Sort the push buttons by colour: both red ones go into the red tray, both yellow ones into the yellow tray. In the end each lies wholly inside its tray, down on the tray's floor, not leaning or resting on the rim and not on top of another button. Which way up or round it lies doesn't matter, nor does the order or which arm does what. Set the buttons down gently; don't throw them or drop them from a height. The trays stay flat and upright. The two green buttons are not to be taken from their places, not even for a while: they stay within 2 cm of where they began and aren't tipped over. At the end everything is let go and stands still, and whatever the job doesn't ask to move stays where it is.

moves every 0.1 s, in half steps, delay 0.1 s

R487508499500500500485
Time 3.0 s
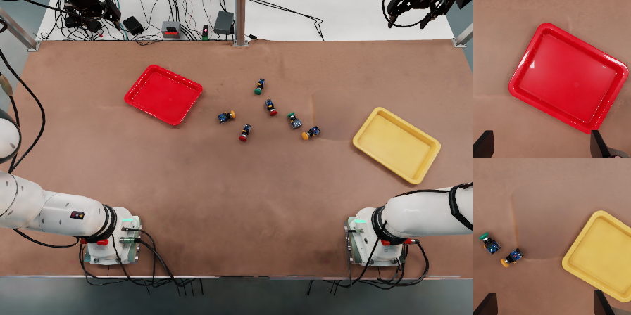C571 R628639399504600493599496489087e636591288 L392656423504599511600496500088e377593296

R475518499500500500485
R442538500500502500485
R411556501500506500500
R375578500500514500500
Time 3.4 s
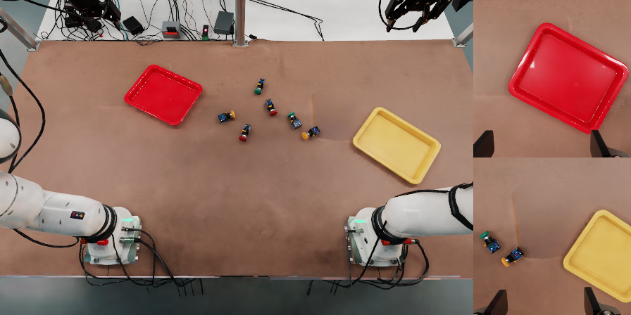C571 R624642399504600493599495489072e635592289 L392656423504599511600496500088e377593296

R354592498501520502500
R345600497499526502500
R345602495499532504500
R346598494497540505500
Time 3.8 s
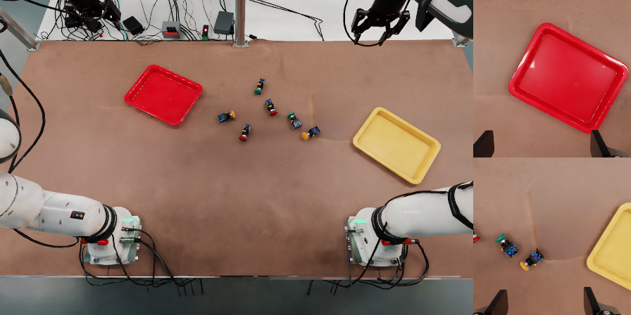C571 R602656399504600492598494480072e632592290 L392656423504599511600496500088e377593296

R349596495498544507500
R349594495498548507500
R349592497496548507500
R349592497496548507500
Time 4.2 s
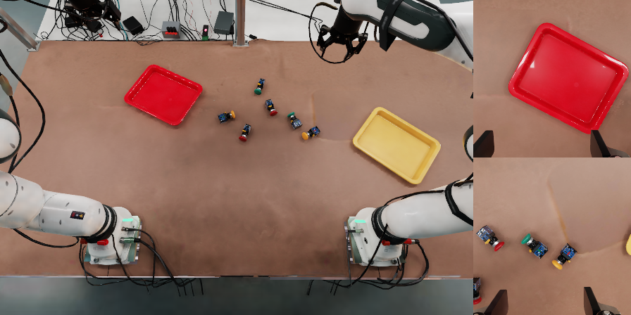C571 R581671398501600490591495460072e628594295 L392656423504599511600496500088e377593296

R348592498496548507500
R348592498496548509500
R346592498496548509500
R346590498496548509500
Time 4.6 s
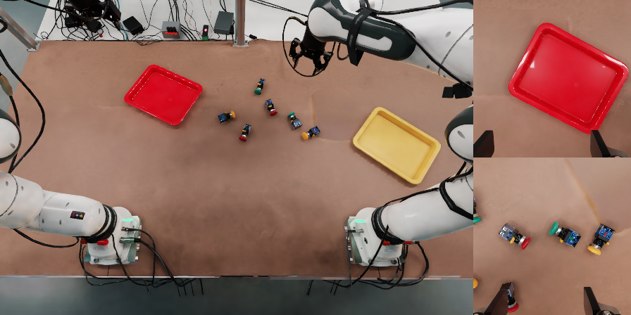C571 R560686398497599490580496441072e623599303 L392656423504599511600496500088e377593296

R346588498496548509500
R342586502496550509500
R341586504496550509500
R340586506496548509500
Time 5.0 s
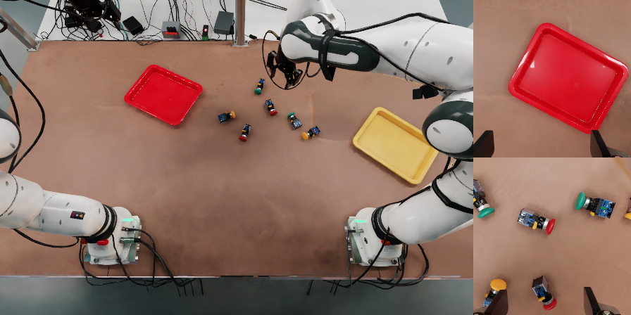C571 R539701397492599491565498424072e616605310 L392656423504599511600496500088e377593296

R340588508498548507500
R341590512498544507500
R342594514499542504500
R347602519501536504500
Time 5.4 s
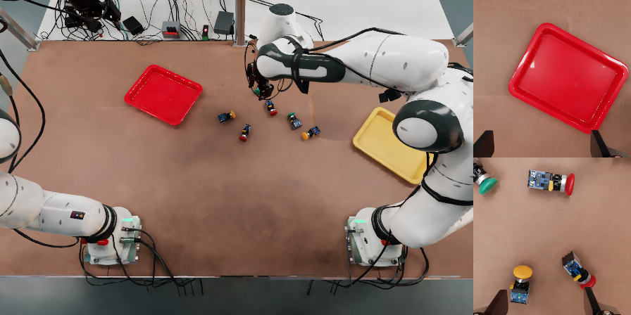C571 R516715395486599491547498412072e606615317 L392656423504599511600496500088e377593296

R352606522502530501500
R374604524504522501500
R393598525504516499500
R424578526504512499500
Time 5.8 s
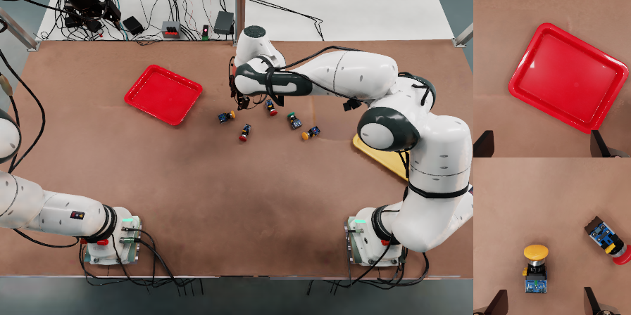C571 R498732394484598491537498407072e595628322 L392656423504599511600496500088e377593296

R449558527504508499500
R470530525506506500500
R483508521506506500500
R488494518506504498500
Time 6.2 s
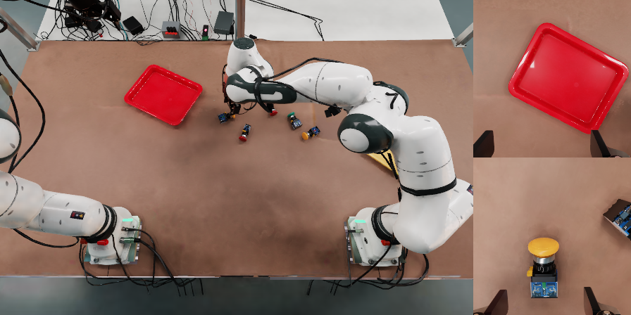C571 R493740396483598491535498406072e590637324 L392656423504599511600496500088e377593296

R491488513506504498500
R491490511506504498500
R494494508503504497500
R493496506
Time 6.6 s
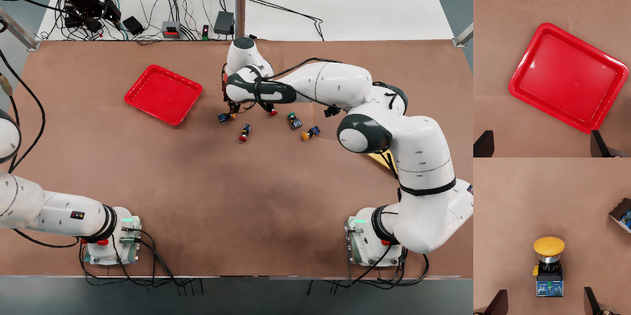C571 R492739397483598493534499406072e590638324 L392656423504599511600496500088e377593296

R495498504
hold
hold
R502504501
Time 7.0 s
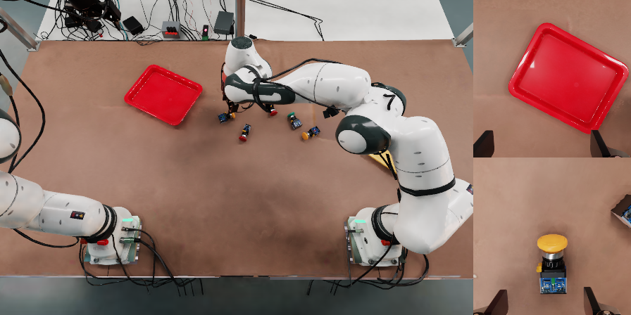C571 R491739397484598494533500406072e589639324 L392656423504599511600496500088e377593296

hold
hold
hold
hold
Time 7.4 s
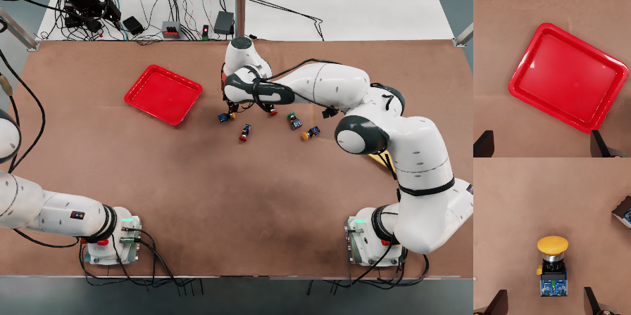C571 R491739398484599494533499406072e589640324 L392656423504599511600496500088e377593296

hold
R493508491
R485518485
R473548479
R462576476
R462592484
R465598493
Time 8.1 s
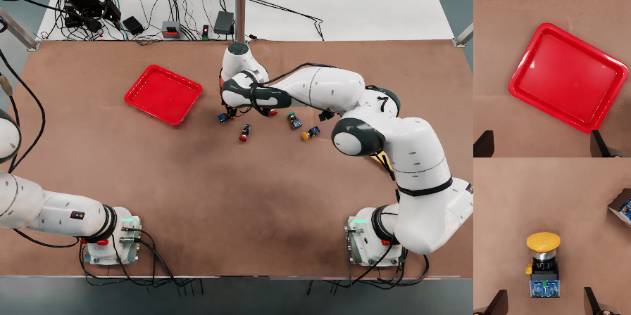C571 R488747393485599492534498406072e587643324 L392656423504599511600496500088e377593296

R474578505
R482556509505502503500
R487526512505502503500
R491508511
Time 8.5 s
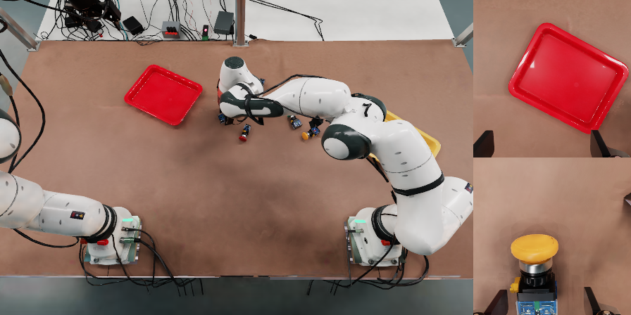C571 R486758392485599492534498406072e584651325 L392656423504599511600496500088e377593296

R492498509503502503493
R494496508503502503493
R495500505503502503484
R495502505502502501490
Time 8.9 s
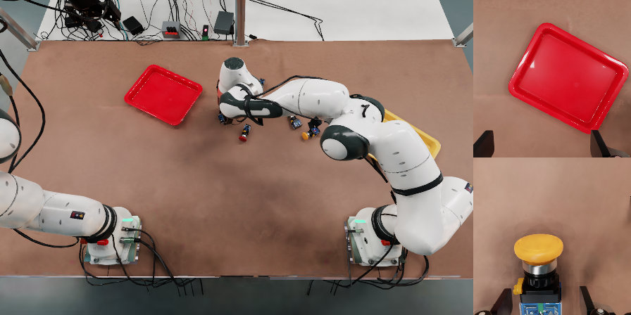C571 R485758393485599493534499406064e583652325 L392656423504599511600496500088e377593296

R497502503502502501460
R498504501501502502460
R498494501500500500460
R501486498500500500460
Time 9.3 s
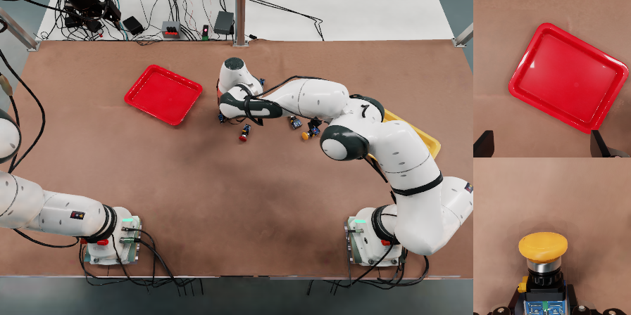C571 R485758394484598494533500406038e583651325 L392656423504599511600496500088e377593296

R501454498500500500462
R501424498500500500462
R503396497500500500462
R508382491
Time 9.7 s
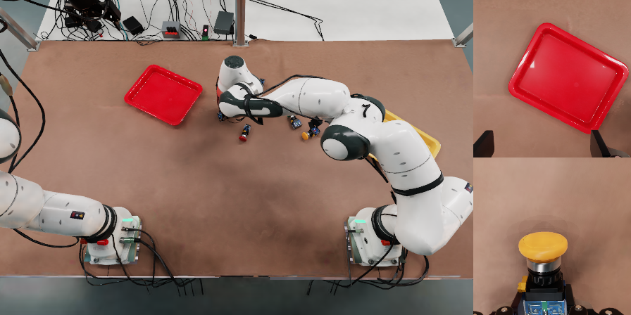C571 R484752395482598496533502406038e584649324 L392656423504599511600496500088e377593296

R513408486
R515444481495498495490
R515476479495498495490
R515494479493500498490
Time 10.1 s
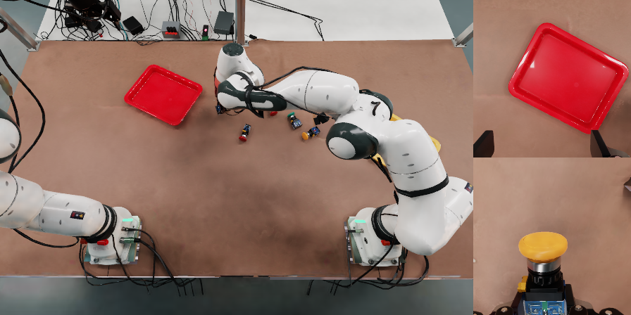C571 R483741396483598496533502406038e585644323 L392656423504599511600496500088e377593296

R513496482495500497490
R512494484
R511490487
R509488489
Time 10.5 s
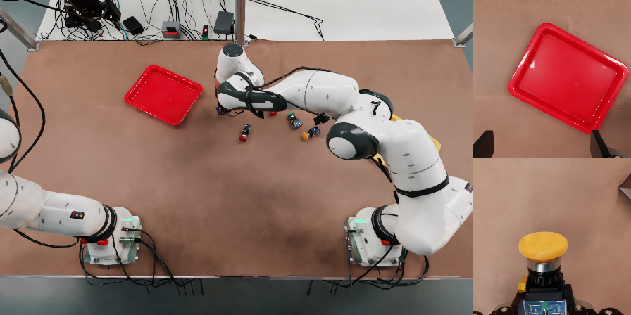C571 R484742395484599495533501406038e585644323 L392656423504599511600496500088e377593296

R506488492
R505492495
R503498497
hold
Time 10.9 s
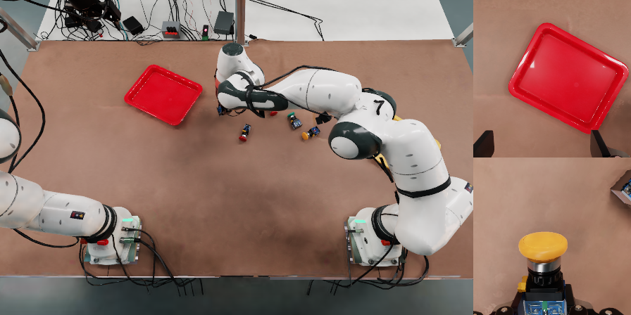C571 R485740393485599495533500406038e585642322 L392656423504599511600496500088e377593296

R498504501
R496504501
R494502502
R495502504
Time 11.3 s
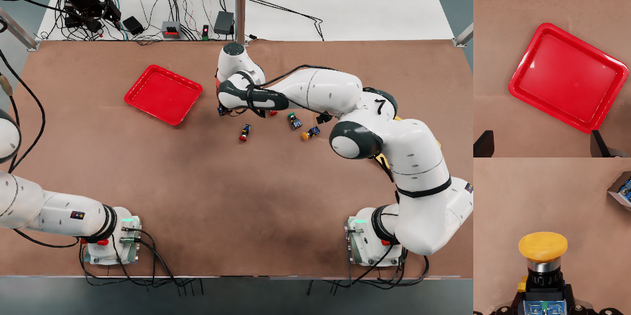C571 R486741393485599494532499405038e586641322 L392656423504599511600496500088e377593296

R495502504
R495502504
R495502504
R495502504
R513500501
R528500496
R571496488
R612492476500496500490
R658482463500492500490
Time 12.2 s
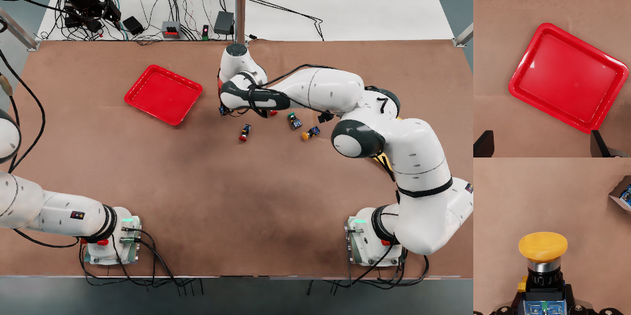C571 R490742394483598495531500405038e589636322 L392656423504599511600496500088e377593296

R690474450499488498490
R708470436498484499490
R714470426498482499490
R711470423499480498490
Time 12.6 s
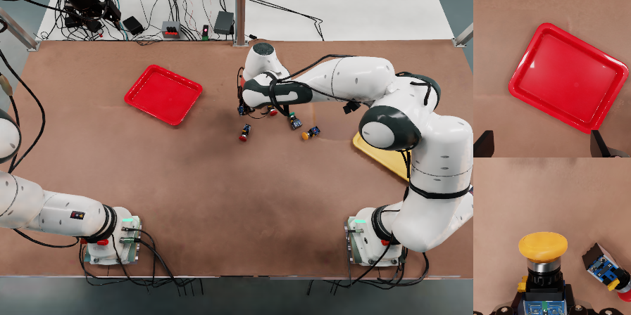C571 R516740392484598493536499407038e602620319 L392656423504599511600496500088e377593296

R705472425502478499490
R699474426502478499490
R696476427502476501490
R693476432502476501490
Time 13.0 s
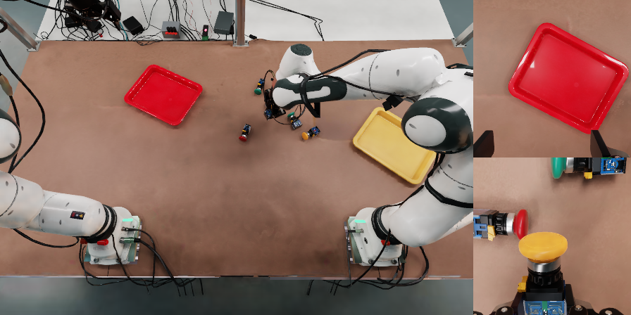C571 R546738385485598491544498410038e615606312 L392656423504599511600496500088e377593296

R689474435504476501490
R688474438504476499490
R684472439504476499490
R683472441504476501490
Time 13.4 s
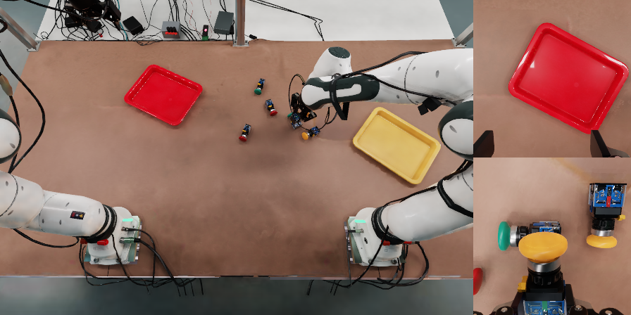C571 R575736378485598489553498415038e625598301 L392656423504599511600496500088e377593296

R685472441504476501490
R685472441502476499490
R683472441502476499490
R679472442502476499490
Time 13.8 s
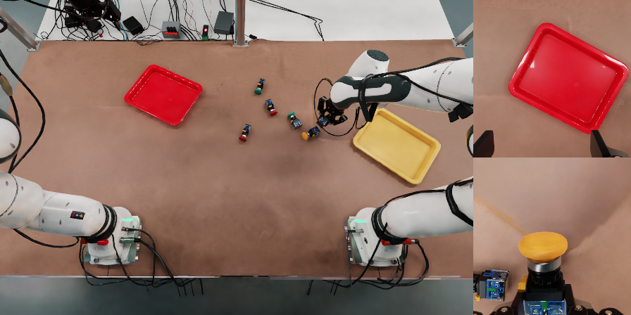C571 R604735372486598488561499421038e632593291 L392656423504599511600496500088e377593296

R678472445502474499490
R680474444502474499490
R682478446501474498490
R685490447501476496490
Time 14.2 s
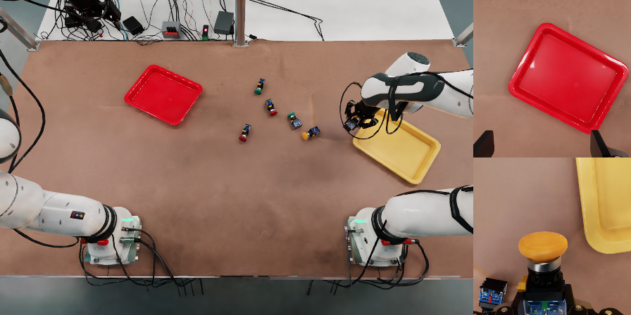C571 R631733366485598488568501427038e637590284 L392656423504599511600496500088e377593296

R685500447501478496490
R665526453501482496490
R648546458498484494490
R604576470498486494490
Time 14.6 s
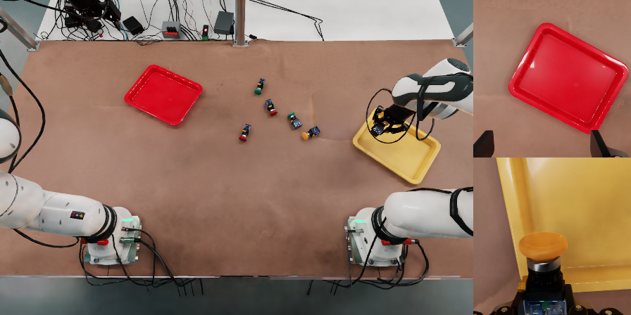C571 R657734360485598488572503431038e642590283 L392656423504599511600496500088e377593296

R568604483498486494490
R531614493496488495490
R508612500496490495490
R497588505498492499490
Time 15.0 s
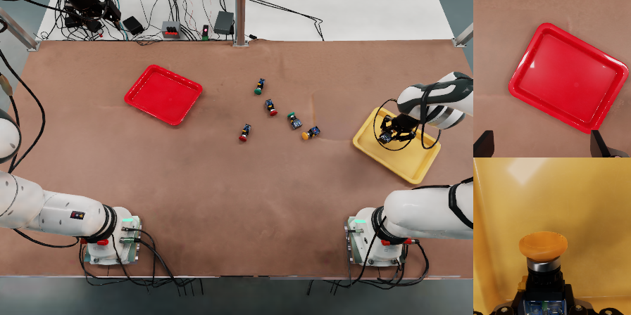C571 R666748356488598488574500432038e645593292 L392656423504599511600496500088e377593296

R491564511500492500490
R490536515500492500490
R493516519502492499490
R493506519502494499490
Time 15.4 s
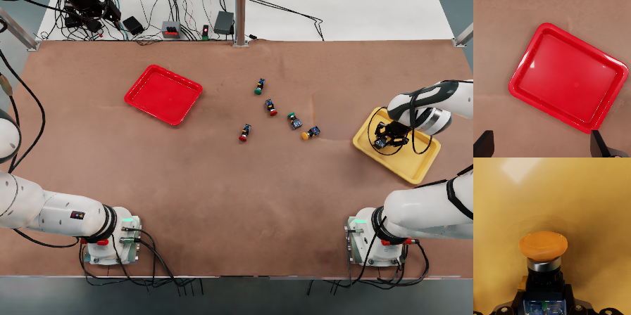C571 R666756355489598486574499433038e646596300 L392656423504599511600496500088e377593296

R493502519502494501490
R492504515502494501490
R492504515502494501490
R493506512500494500523
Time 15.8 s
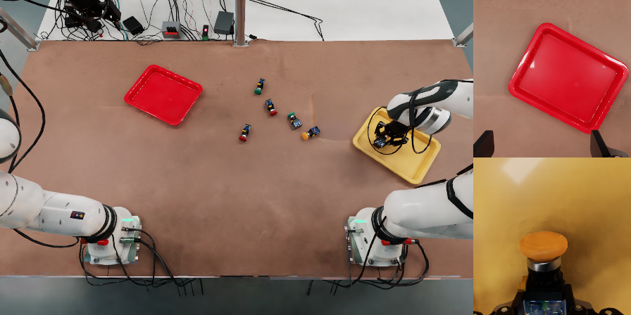C571 R666756357488598487575500434038e646596301 L392656423504599511600496500088e377593296

R496506507500496500523
R499506504500498500523
R501504502500500500517
R500502500500500500505
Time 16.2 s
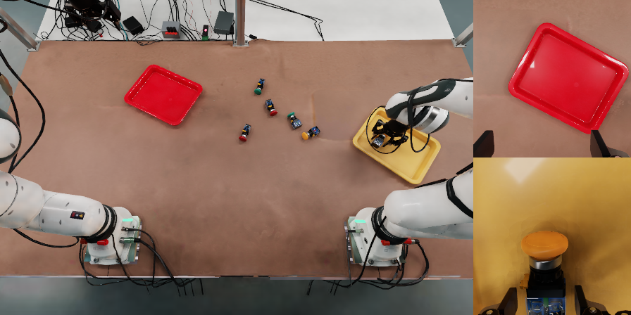C571 R665756358489598487576500435061e646597302 L392656423504599511600496500088e377593296

hold
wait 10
R502484499
R504470501
R506434507500500500511
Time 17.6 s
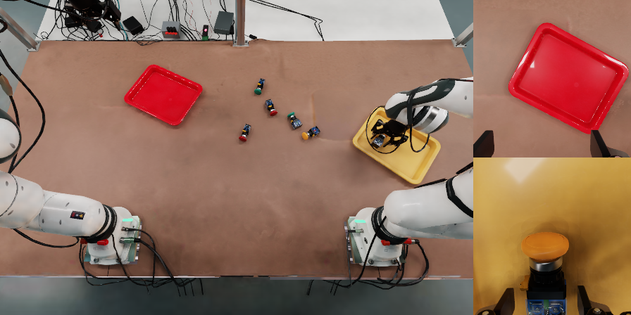C571 R665756358489599487576500435061e646596301 L392656423504599511600496500088e377593296

R509400510500500500511
R491380511499502498511
R474372510499504496500
R431390507500512492500
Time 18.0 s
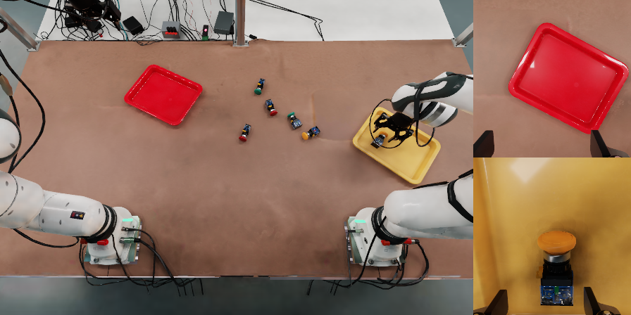C571 R663744362486598489576503435072e644593294 L392656423504599511600496500088e377593296

R398412506501518489500
R366444505502524487500
R348470498502528485500
R341490496504532484500
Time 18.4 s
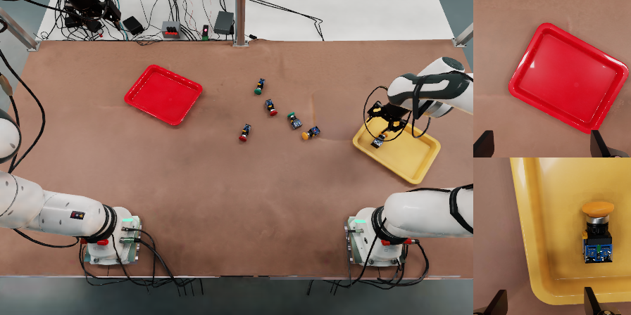C571 R644734367488599491570502428072e639590284 L392656423504599511600496500088e377593296

R340502500506534484500
R343508503508536483500
R343512505508536483500
R348516508508534483500
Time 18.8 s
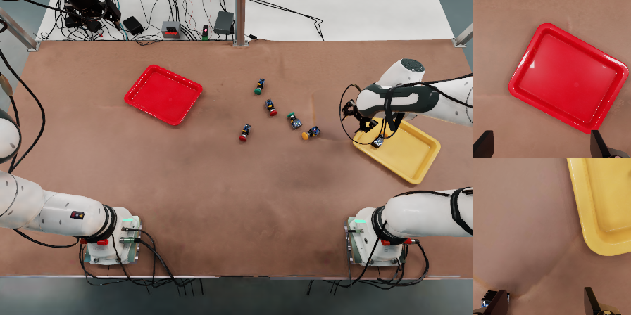C571 R617734368493600496557501418072e634590283 L392656423504599511600496500088e377593296

R352522513506530484500
R368524519503524489500
R381524526502518491500
R415520529500512494500
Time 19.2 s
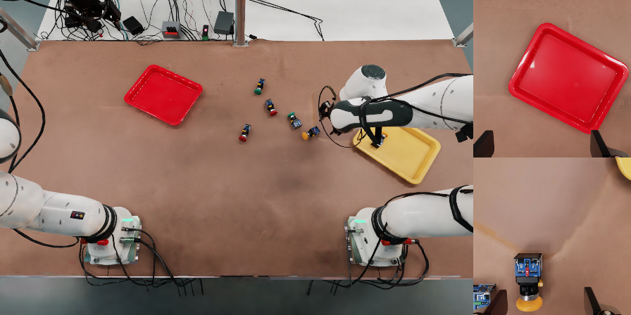C571 R594736368497600500547501412072e630591286 L392656423504599511600496500088e377593296

R439518528500508494500
R471514523500506494500
R490510517500504494500
R501506512500504494500
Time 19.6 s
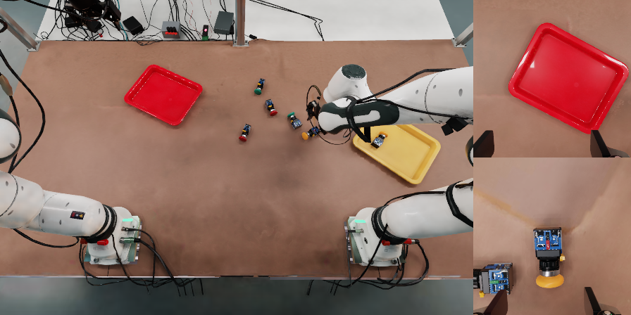C571 R586738370497600499546500411072e628593291 L392656423504599511600496500088e377593296

R505502511502504493500
R507502509502504493500
R507502509502504493500
R506502507
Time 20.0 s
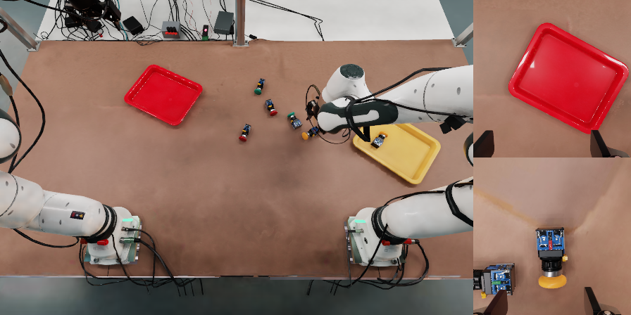C571 R586738370499600500545500411072e628593292 L392656423504599511600496500088e377593296

R505502505
R503502503
hold
hold
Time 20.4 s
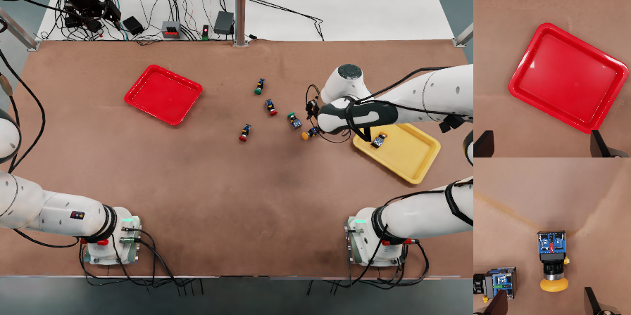C571 R586738371500600500544500410072e628593293 L392656423504599511600496500088e377593296

hold
R504498499
R504498499
hold
hold
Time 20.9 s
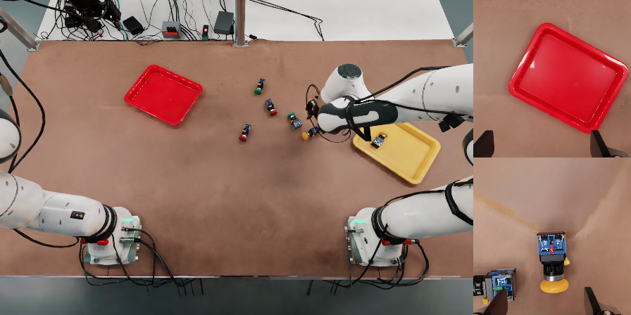C571 R587739371500600500544500410072e628594293 L392656423504599511600496500088e377593296

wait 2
R513506502
R525516507
R541546511500496500500
R550576515500492500500
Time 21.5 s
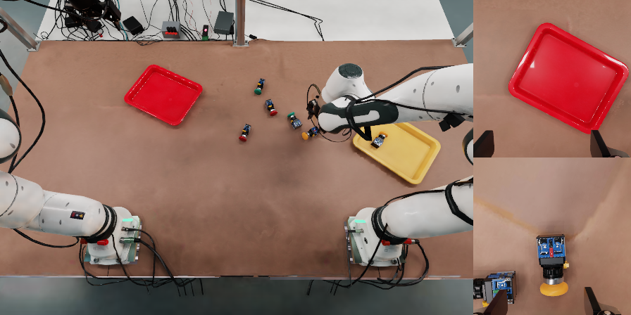C571 R589739372501600500543499410072e628594295 L392656423504599511600496500088e377593296

R541598511501492502500
R527612507499494504500
R511594501499494504500
R502572501
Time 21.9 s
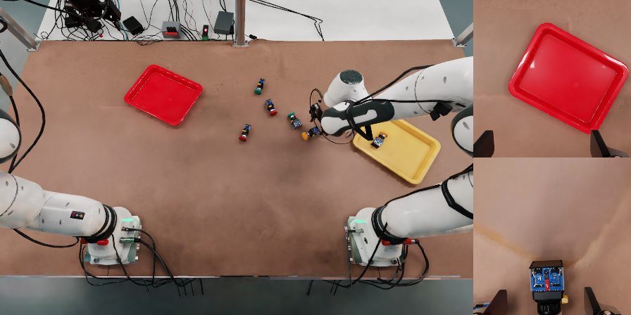C571 R594753373501600499545499411072e628598304 L392656423504599511600496500088e377593296

R499540504
R498518509
R498506509504498501492
R500502506504498501492
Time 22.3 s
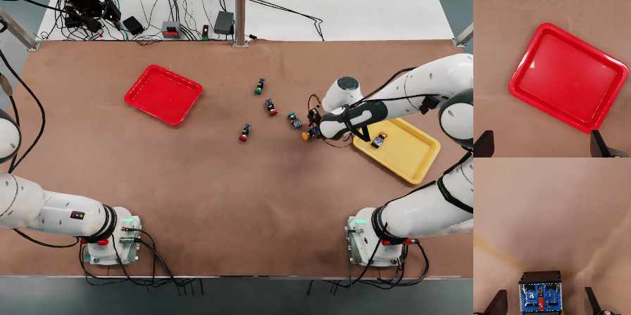C571 R594758373500600498546498411072e628601309 L392656423504599511600496500088e377593296

R501502504504498501483
R501504504504498499490
R501504502502498499460
R499506498502498499460
